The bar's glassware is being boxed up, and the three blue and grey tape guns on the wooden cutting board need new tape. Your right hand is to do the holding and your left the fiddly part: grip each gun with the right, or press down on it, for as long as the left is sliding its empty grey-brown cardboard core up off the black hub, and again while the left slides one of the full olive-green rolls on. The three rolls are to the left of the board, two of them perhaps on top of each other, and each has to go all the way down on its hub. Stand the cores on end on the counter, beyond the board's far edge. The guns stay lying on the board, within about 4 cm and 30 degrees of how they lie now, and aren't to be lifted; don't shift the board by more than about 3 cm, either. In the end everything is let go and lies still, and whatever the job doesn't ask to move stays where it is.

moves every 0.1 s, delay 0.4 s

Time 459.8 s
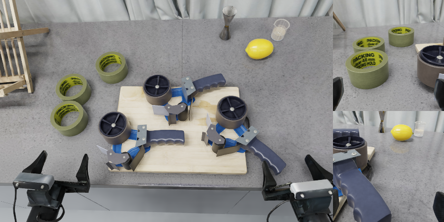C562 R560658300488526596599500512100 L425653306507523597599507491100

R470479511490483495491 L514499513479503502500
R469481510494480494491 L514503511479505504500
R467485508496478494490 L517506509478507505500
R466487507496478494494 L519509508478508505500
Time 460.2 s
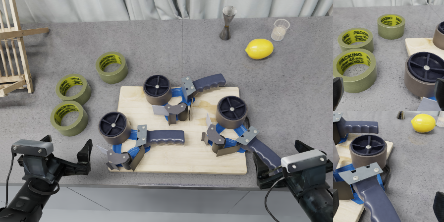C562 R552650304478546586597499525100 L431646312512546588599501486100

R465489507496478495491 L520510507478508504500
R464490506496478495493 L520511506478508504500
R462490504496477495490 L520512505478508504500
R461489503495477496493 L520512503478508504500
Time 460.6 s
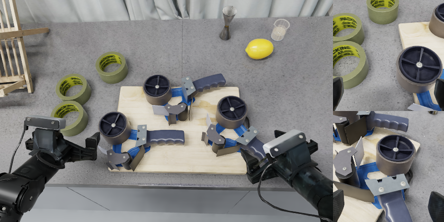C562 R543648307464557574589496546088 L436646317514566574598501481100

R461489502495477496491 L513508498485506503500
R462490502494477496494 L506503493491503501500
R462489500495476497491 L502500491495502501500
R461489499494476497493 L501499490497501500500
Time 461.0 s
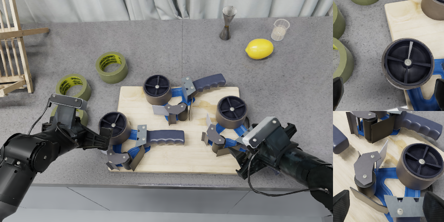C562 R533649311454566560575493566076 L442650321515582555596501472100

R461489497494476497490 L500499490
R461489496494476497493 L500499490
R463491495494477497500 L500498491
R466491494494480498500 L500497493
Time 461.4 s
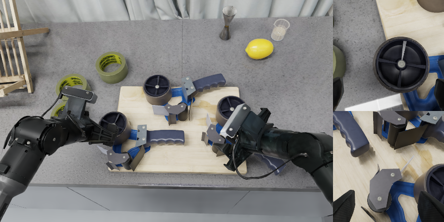C562 R522651314447574542557493582064 L445652323515587547595501469100

R471490492495483498500 L500497496
R481487490497488500500 L500498499
R484486488497489501500
R485485488498489501500
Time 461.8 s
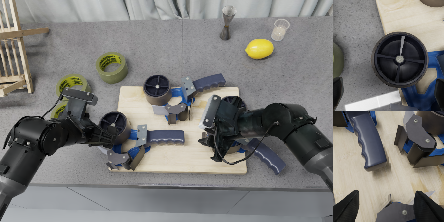C562 R512653317445579526539496592057 L445653321515588545595500468100

R485484488498489501500
R487484488498490501500
R488483487497491502500
R489482487497492502500
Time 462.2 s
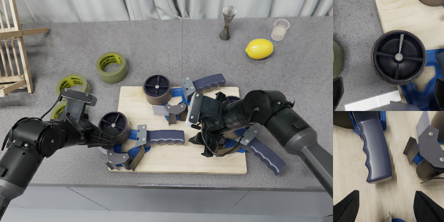C562 R505656319446583515526499597057 L445652320515588545595500468100

R489482486498491502500
R490481486498492502500
R493480486498493502500
R496479485499494503500
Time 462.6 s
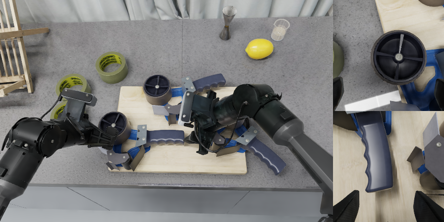C562 R502657320447584510520501598057 L445652320515588545595500468100

R497477485499495503500
R498477484499496503500
R498477484499496504500
R498478484499496504500
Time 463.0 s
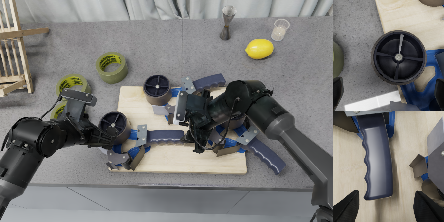C562 R500659320447585507516502599057 L445652320515588545595500468100

R498480486499497503500
R498484490499498503500
R499491493
R499497496
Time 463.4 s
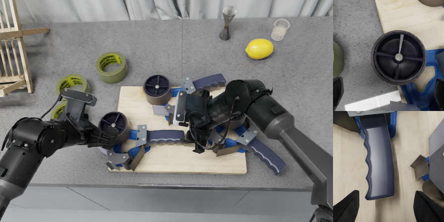C562 R499658320448585506515502599057 L445652320515588545595500468100

hold
hold
hold
R495511502 L507508506500502500500
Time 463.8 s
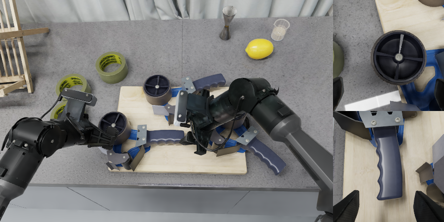C562 R499653317445583504512503599057 L445652320515588545595500468100

R489521504500499500500 L515516512500504500500
R485527504 L517524516500504500500
R485530505 L514528516499503501500
R488525505 L509524512
R491520505 L506520509
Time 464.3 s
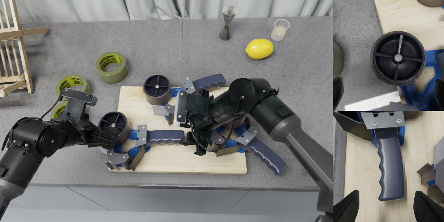C562 R498653316444583504512503599057 L446652321516588546595500467100

R492517504 L503518508
R493515503 L502517507
R494514502 L501515505
R496512502 L501512504
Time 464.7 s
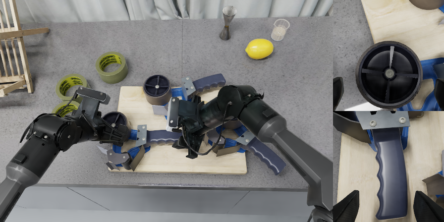C562 R494660317444583503511504599057 L450659326517588545593500464100

R496512503 L501511503
R496512503 L501511504
R496512503 L501512503
R498510502 L500510502
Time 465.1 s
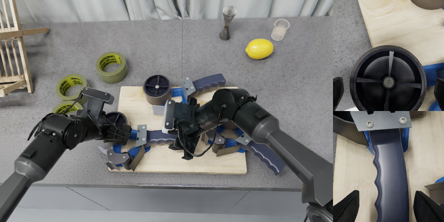C562 R491663317444583503511503599057 L451663328517588545593500464100

R500508502 L499507501
R500506502 L499505500
R500506502 L499505499
R501506502 L499504499
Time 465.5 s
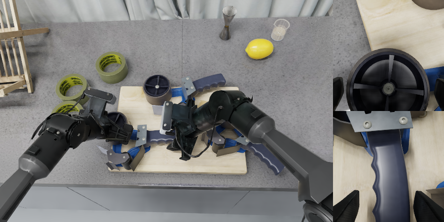C562 R490665318444583503511504599057 L452665329517588545593500464100

R501506502 L499505499
R501505501501500499468 L499504500
R500503501500500499468 L500502500
R500502500500500500482
R500501500500500500483
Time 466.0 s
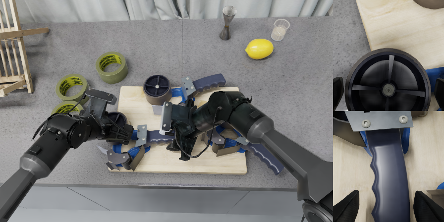C562 R490666318444583503511503599057 L452666329517588545593500464100

R500501500500500499483
R500501500500500499483
R501502500500500496490
R502502500500500493490
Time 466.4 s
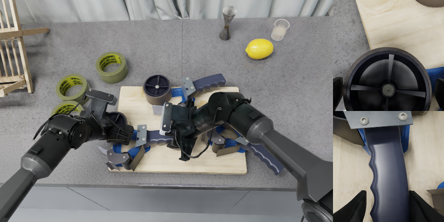C562 R490667318445583504511503599042 L452666329517588544593500464100

R503502500500499493490
R504502501500499495490
R504502502501499497490
R504502502
R504502502
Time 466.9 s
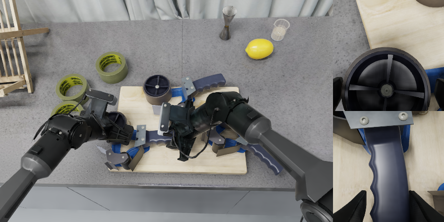C562 R489667318447584503512504599042 L452666329517588544593500464100

R504502502
R504502502
R503502501
R502502500
R502502500
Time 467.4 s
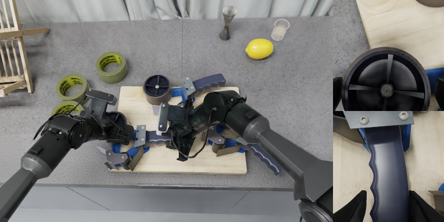C562 R489667317448585503512504599042 L452666329517588544593500464100

R502502500
R502501500
R502501500
hold
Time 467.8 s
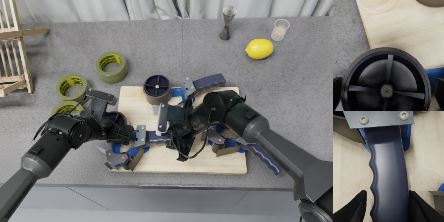C562 R489667317448586503512503599042 L452666329517588544593500464100

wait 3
L499500500500500500490
L498500501500500500490
L498500501500500500477
L498500501500501500481
L499500500500501500491
L499500500500501500491
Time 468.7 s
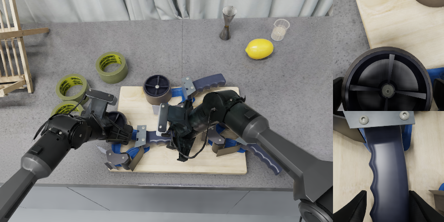C562 R490667317449586503511503599041 L452666329517588544593500464093

L499500500500500499491
L498499501502500502490
L497498503505500505490
L498494502505500504490
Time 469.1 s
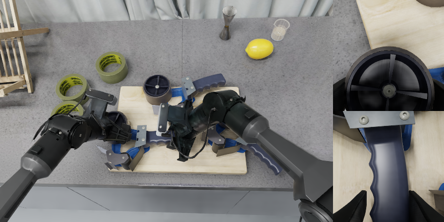C562 R490667317449586503511503599041 L452666329517588544593501464082

L498491501503500503490
L498488500
L499484500
L499485500
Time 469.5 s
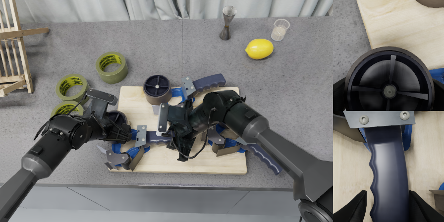C562 R490667317449586503511503599041 L452666329515588546593503463082

L499488501
L499490501503499500490
L499491501503499500490
L499491501
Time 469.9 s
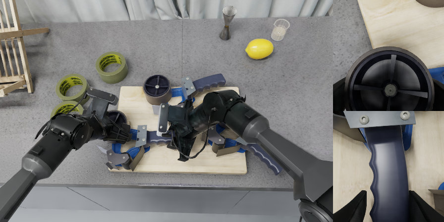C562 R490667317449586503510503599041 L451665329514588546593505463082

L499491501
L499493501
L499495501
L499497501
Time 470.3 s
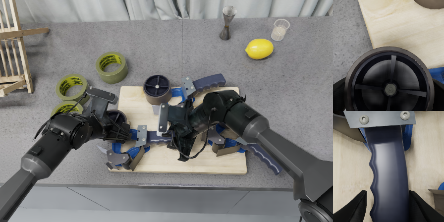C562 R490667317449586503510503599041 L451664329513588546593505463082

hold
hold
hold
hold
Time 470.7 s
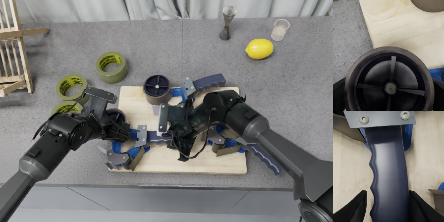C562 R490667317449586503510503599041 L451662329513587547593505464082

L500486501
L500472501
L500456500
L499447500
L505461513
L510479527
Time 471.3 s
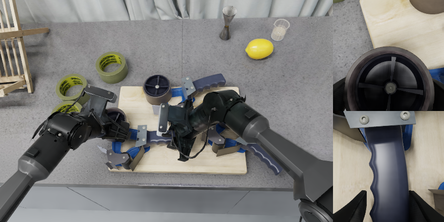C562 R490667317449586503511503599041 L452660329513587548593506464082

L509500523
L511509527498501501490
L513509531499501500490
L517506539501500499490
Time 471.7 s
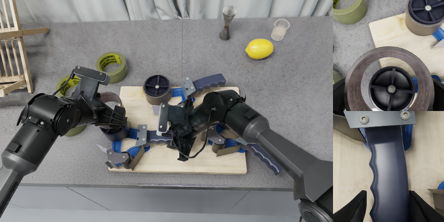C562 R490667318449586503511503599041 L452644331514585550593506465082

L513504529
L513503530502501499490
L514501533503500499490
L517500540503500498490
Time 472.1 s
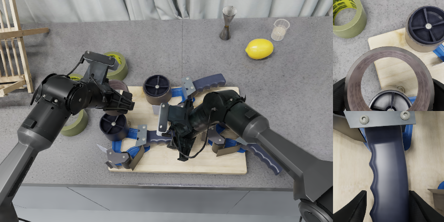C562 R490667318449586503511503599041 L457644342513586550593506465082

L512501529
L512500528503500498490
L514498532503500498490
L516496539504500498490
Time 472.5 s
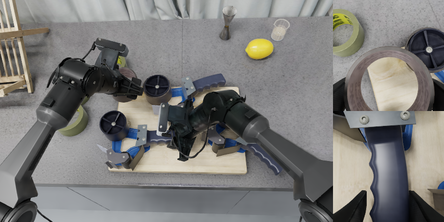C562 R490667318449586503511503599041 L461645353513585551593506465082

L511496527503500498490
L510497525
L511496529503500498490
L514495535504500498490
